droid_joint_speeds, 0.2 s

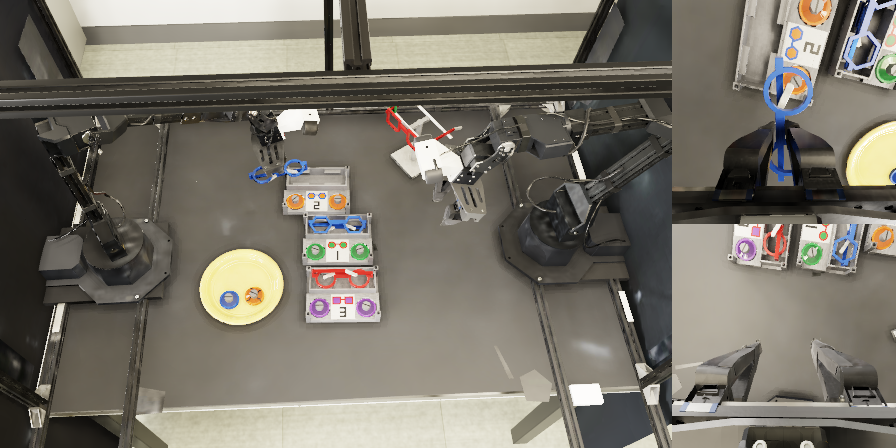R joints 7 -27 32 0 67 0, -31 -192 228, -5 35 -94, 99 10 -1, 51. L joints 26 1 22 -4 56 18, 160 123 126, 3 -20 -98, -98 -18 1, 8. Camera -628 38 1175, 52 -3 -86, -5 -100 0

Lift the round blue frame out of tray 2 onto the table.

[0.00, 0.00, 0.00, 0.00, 0.00, 0.00, 0.19, -0.04, -0.45, 0.57, 0.08, -0.12, -0.43, 1.00]
